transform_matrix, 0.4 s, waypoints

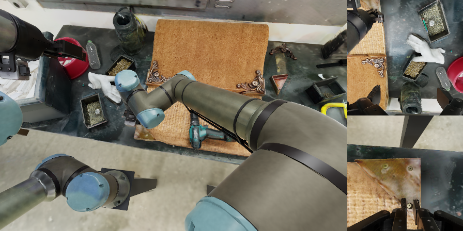R 309 225 69, -9 10 -99, 3 99 10, 13. L 373 363 429, 48 0 -88, 1 100 0, 87. Camera 72 1 767, 38 9 -92, 11 -99 -5
right matrix: -0.995 0.031 -0.092 0.309 0.022 0.995 0.099 0.225 0.095 0.097 -0.991 0.069; gripper: 0.013
left matrix: -0.876 0.008 0.482 0.373 0.008 1.000 -0.002 0.363 -0.482 0.003 -0.876 0.429; gripper: 0.087

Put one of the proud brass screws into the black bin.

right matrix: -0.995 0.031 -0.094 0.309 0.022 0.995 0.099 0.225 0.097 0.096 -0.991 0.066; gripper: 0.012
